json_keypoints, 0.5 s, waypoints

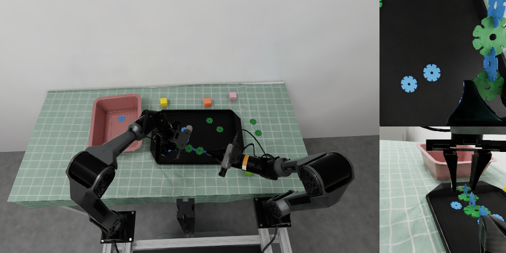R 210 -74 147, 45 84 -30, 89 -43 14, 1. L 271 51 115, 1 -29 -96, -89 43 -14, 31. Camera -111 20 932, 49 -3 -87, -8 -100 -1
{"right": {"points": [155.9, -175.3, 182.8, 200.6, -69.9, 145.6, 219.0, -78.6, 148.5]}, "left": {"points": [269.3, 85.8, 229.6, 247.6, 61.8, 111.2, 293.6, 39.9, 118.4]}}

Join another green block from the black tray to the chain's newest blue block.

{"right": {"points": [156.8, -174.9, 184.0, 201.5, -69.5, 146.9, 219.4, -77.9, 149.7]}, "left": {"points": [267.3, 85.1, 231.1, 239.1, 62.2, 111.8, 299.7, 33.9, 122.1]}}
